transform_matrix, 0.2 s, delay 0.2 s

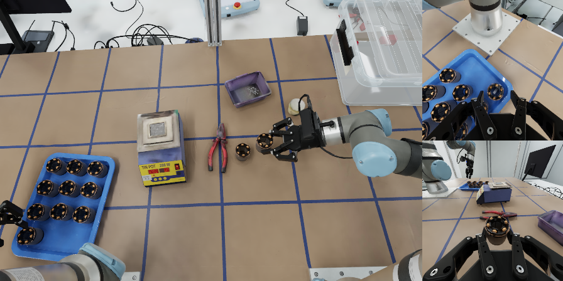R 477 -147 89, 6 88 -47, 100 -6 0, 50. L 235 598 91, -30 -23 -93, -61 79 0, 70. Camera 179 -8 793, 41 4 -91, -3 -100 -6
right matrix: 0.029 0.998 0.056 0.477 0.468 -0.063 0.881 -0.147 0.883 0.000 -0.469 0.089; gripper: 0.050
left matrix: -0.734 -0.611 -0.295 0.235 -0.568 0.791 -0.226 0.598 0.372 0.002 -0.928 0.091; gripper: 0.070

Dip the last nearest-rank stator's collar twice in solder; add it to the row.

right matrix: 0.032 0.998 0.054 0.477 0.466 -0.063 0.882 -0.146 0.884 -0.003 -0.468 0.063; gripper: 0.010
left matrix: -0.735 -0.610 -0.296 0.234 -0.567 0.792 -0.226 0.596 0.372 0.001 -0.928 0.076
